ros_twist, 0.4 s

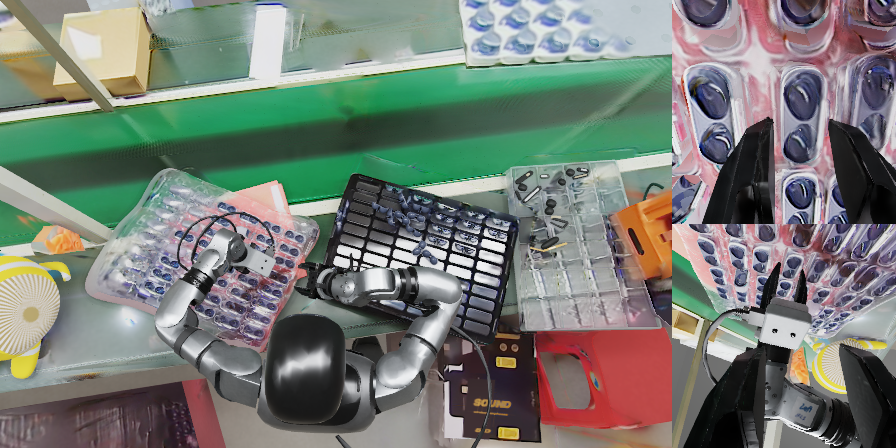R 212 55 201, 25 69 -68, -97 18 -17, 39. L 266 198 58, -7 -13 -99, -92 38 2, 30. Camera 42 -28 1139, 30 1 -95, 3 -100 0

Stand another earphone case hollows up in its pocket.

right_twist: {linear: {x: 0.000, y: 0.000, z: 0.000}, angular: {x: 0.00, y: 0.00, z: 0.00}}
right_gripper: {position: 0.040}
left_twist: {linear: {x: 0.004, y: 0.003, z: 0.074}, angular: {x: 0.03, y: -0.02, z: 0.00}}
left_gripper: {position: 0.029}
